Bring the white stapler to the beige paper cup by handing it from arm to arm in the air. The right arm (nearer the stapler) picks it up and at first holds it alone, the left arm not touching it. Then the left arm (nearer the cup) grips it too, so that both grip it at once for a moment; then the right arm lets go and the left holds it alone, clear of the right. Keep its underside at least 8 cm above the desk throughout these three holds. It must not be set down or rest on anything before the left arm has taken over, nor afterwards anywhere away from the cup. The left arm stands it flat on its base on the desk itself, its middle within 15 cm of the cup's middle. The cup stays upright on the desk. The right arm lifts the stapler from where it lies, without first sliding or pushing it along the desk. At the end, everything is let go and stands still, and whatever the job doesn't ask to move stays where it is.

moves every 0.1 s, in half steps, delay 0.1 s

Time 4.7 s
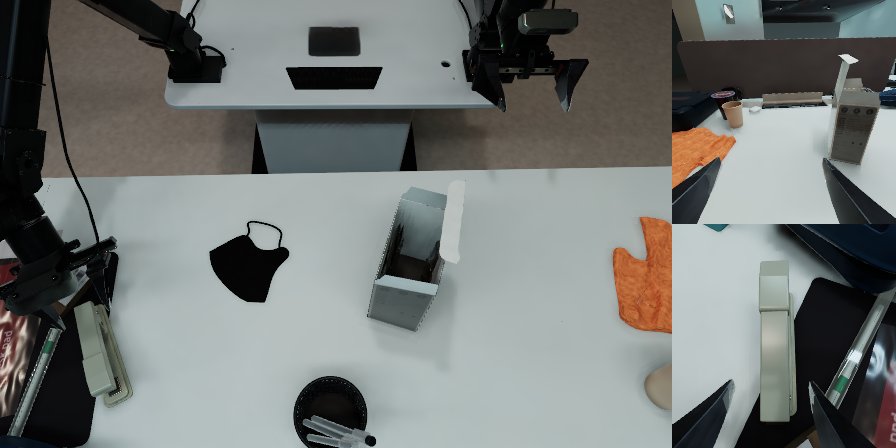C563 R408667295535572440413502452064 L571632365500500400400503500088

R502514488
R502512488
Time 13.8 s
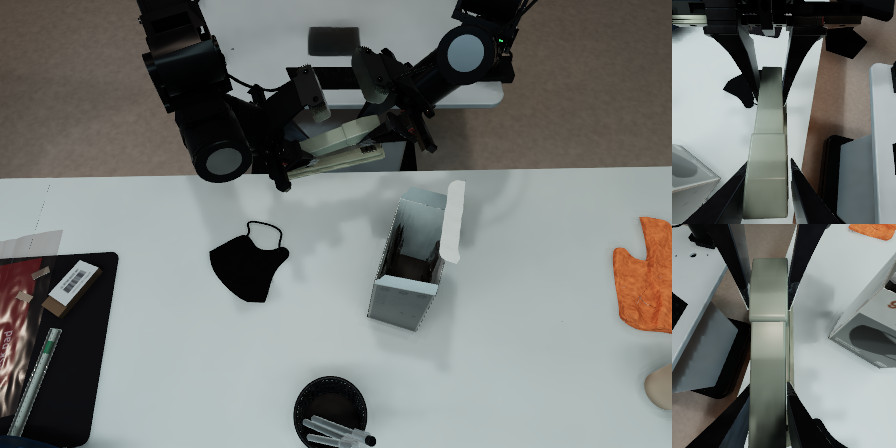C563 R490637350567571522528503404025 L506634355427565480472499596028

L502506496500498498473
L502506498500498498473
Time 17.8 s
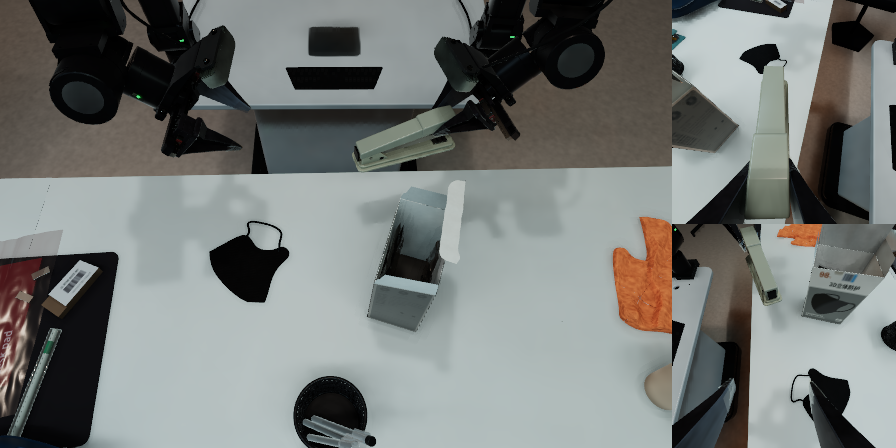C563 R466623349578562497494502400063 L536634359429566475468501595028

R492490506 L564500514504492504490
R500492504 L566500512506490504490
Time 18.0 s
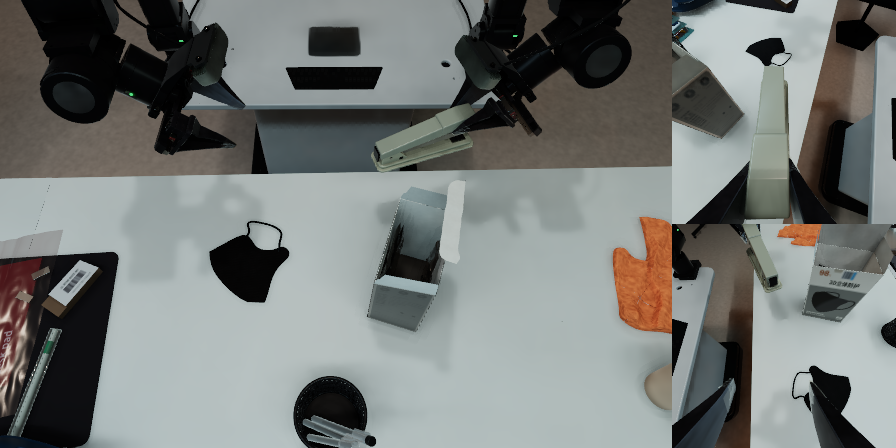C563 R465623350578562497494502400063 L543634360430566473464501593028

R504494502 L564498504504486504490
R504494502 L560500501504484506490
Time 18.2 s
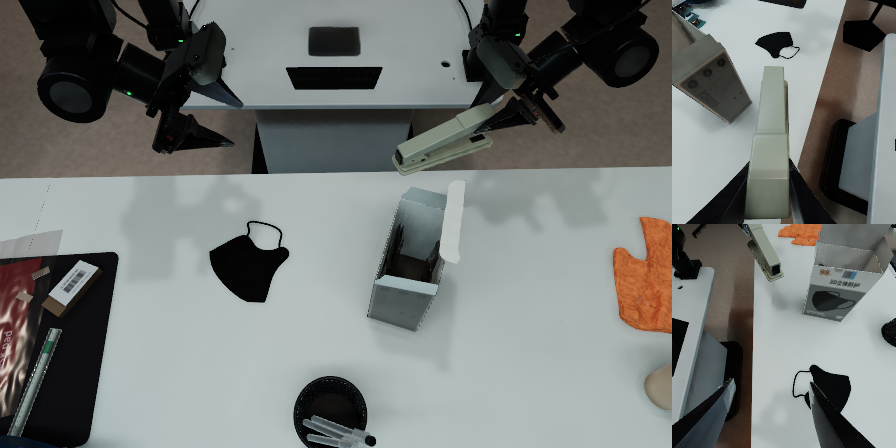C563 R465623350578562497494502400063 L550634359432566469459501591028

R504494502 L560504493504480506490
R504494502 L560502489504478506490
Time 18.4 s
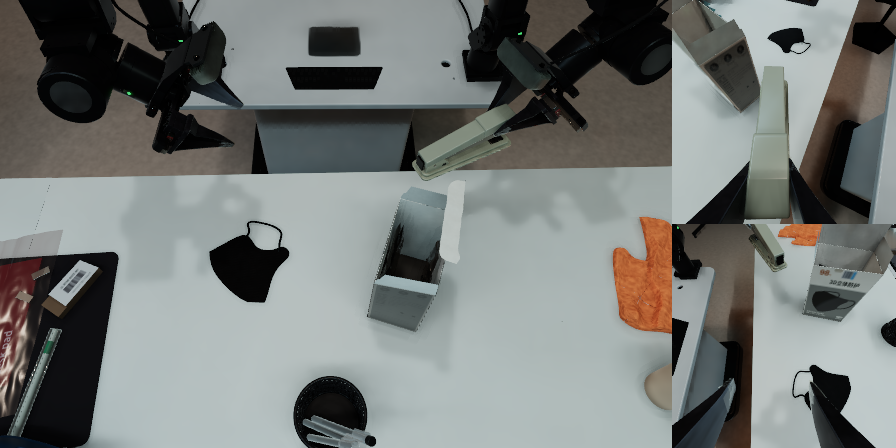C563 R465622350578562497495502400063 L557634358435566464453502588028

R504496502 L556502481504474506490
L555504475504472508490
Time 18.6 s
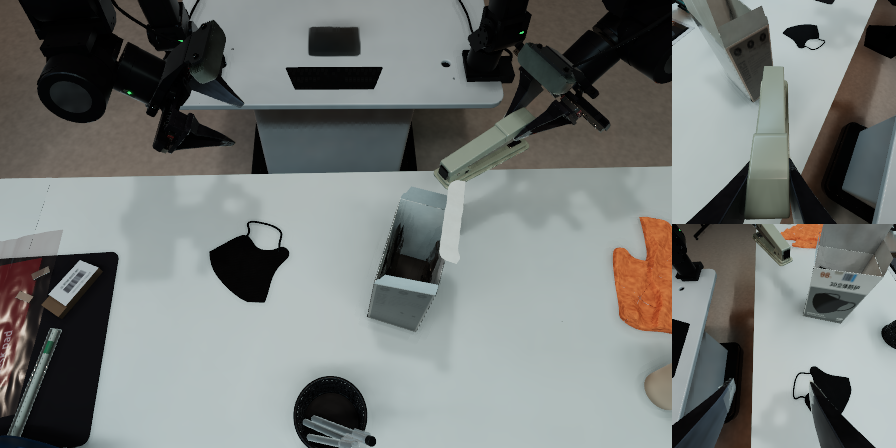C563 R465622350579561497495502400063 L563634356438567458445502584028

L553506465504470508490
L553506459504468508490
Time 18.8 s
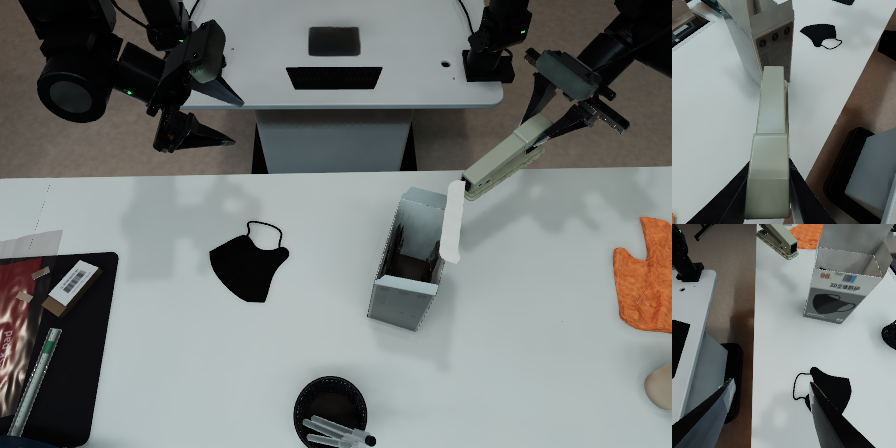C563 R465622350579561497495502400063 L569635353442566452437501578028

L549508453504466506490
L549512451504466504490
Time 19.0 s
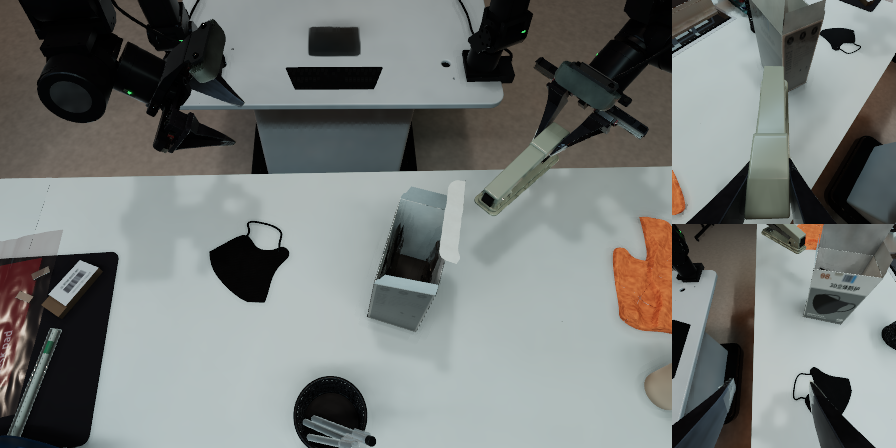C563 R465622350579561497495502400063 L574635348446565446430501571028

L547516447504464504490
L545518443504464504490
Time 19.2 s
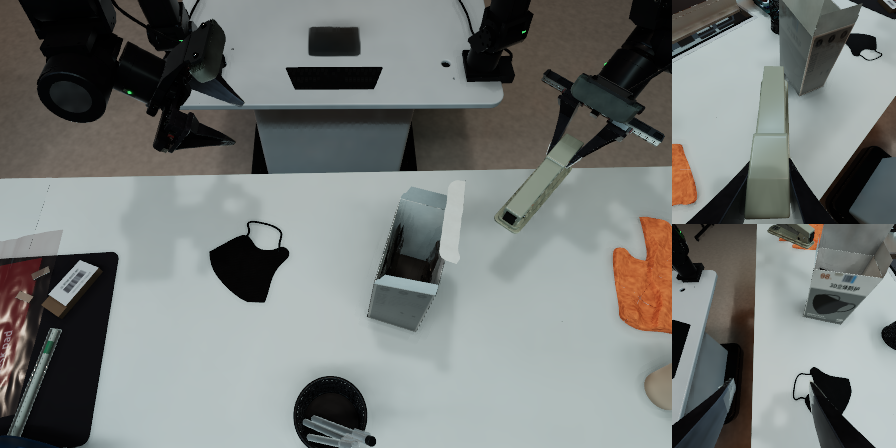C563 R465622350579561497495502400063 L578636343452565441423501564028

L542520439504464502490
L538522437506466502490
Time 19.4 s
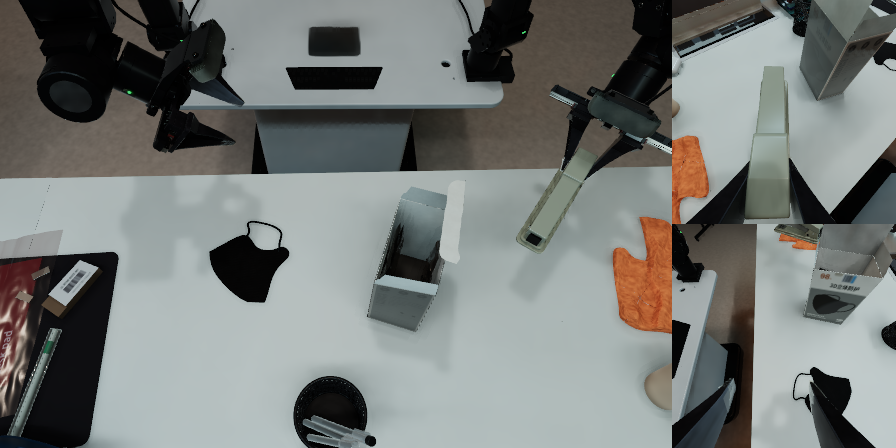C563 R465622350579561497495502400063 L582638337458565436416500555028

L534522435504466502490
L532522433502466500490
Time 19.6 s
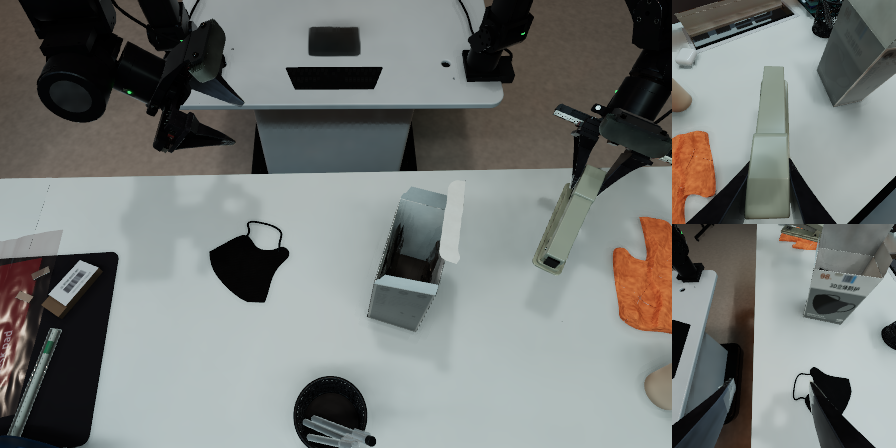C563 R465622350579561497495502400063 L585640331464566433411499547028

L530520431502468500490
L530520429500470500490
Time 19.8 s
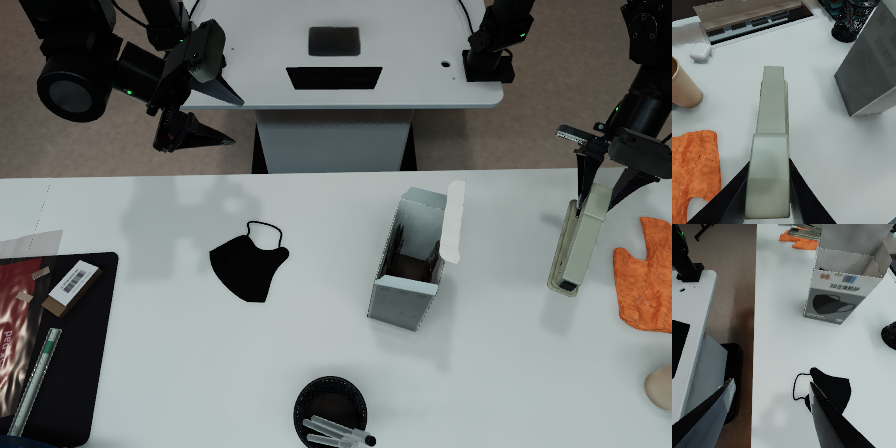C563 R465622350579561497495502400063 L587642325470566431408498538028

L528522429500472498490
L524524429500474498490
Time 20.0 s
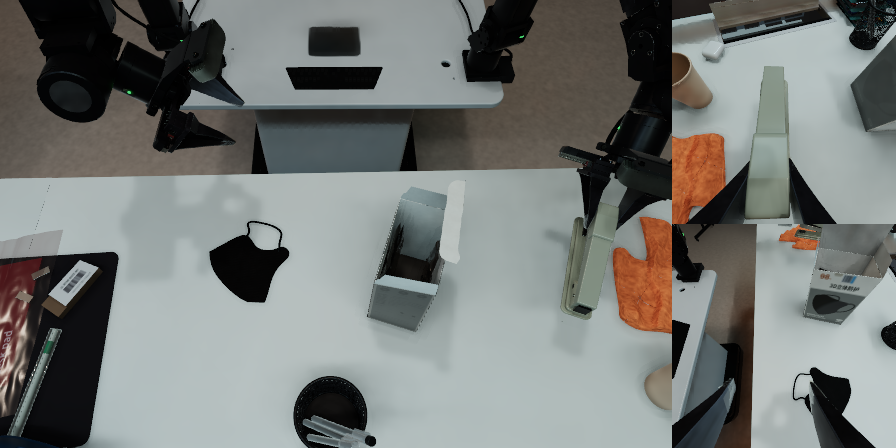C563 R465622350579561497495502400063 L588645318475566429405498531028

L520526430500476498490
L520526430500476498490
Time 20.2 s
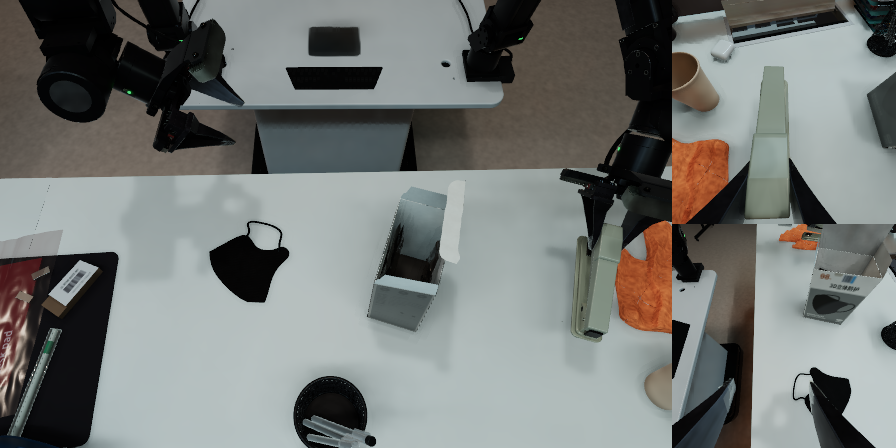C563 R465622350579561497495502400063 L589647312480567428403498526028

L520530432500478498490
L518532432498482496490
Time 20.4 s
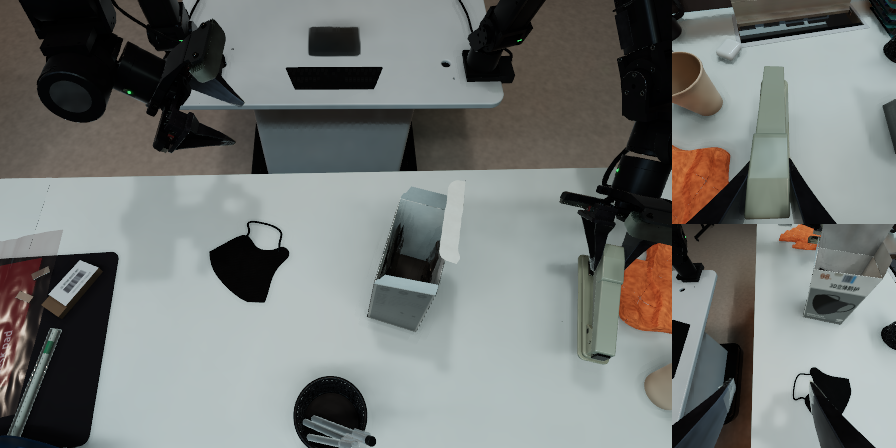C563 R465622350579561497495502400063 L590651306483567428402498520028

L515520458498488496490
L513518466498490496490
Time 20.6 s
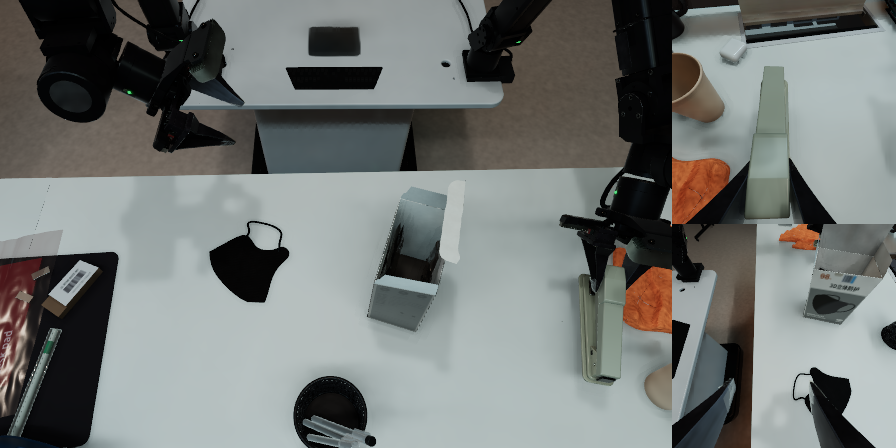C563 R465622350579561497495502400063 L590654301485567428402498518028

L511520462498492498490
L513526462498492496490
